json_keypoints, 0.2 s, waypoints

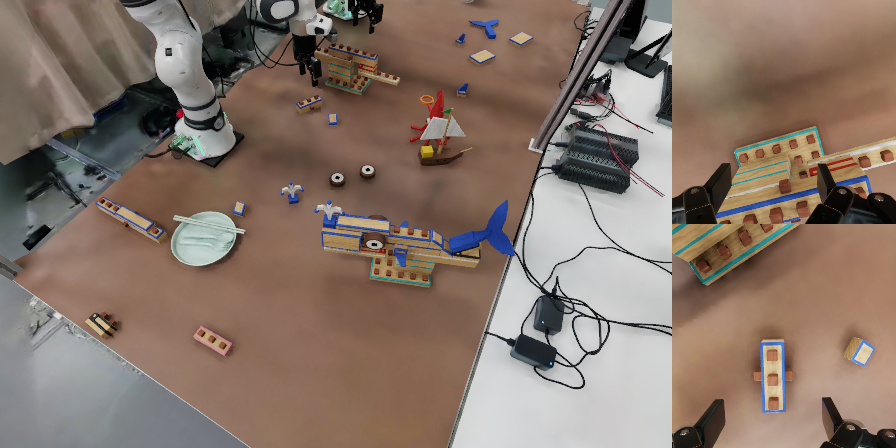R 188 -189 125, 3 2 -100, 88 -48 2, 82. L 261 87 197, -2 0 -100, 97 -25 -2, 74. Camera 838 -1160 901, -28 50 -82, 88 48 -1
{"right": {"points": [184.4, -191.1, 244.6, 142.7, -164.9, 123.8, 232.4, -213.5, 125.4]}, "left": {"points": [263.6, 87.3, 317.3, 306.7, 75.2, 196.4, 215.6, 98.8, 198.2]}}

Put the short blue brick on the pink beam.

{"right": {"points": [179.9, -192.3, 219.6, 135.0, -167.4, 99.6, 225.1, -216.2, 99.6]}, "left": {"points": [263.5, 87.2, 317.3, 306.8, 75.1, 196.4, 215.4, 98.9, 198.2]}}
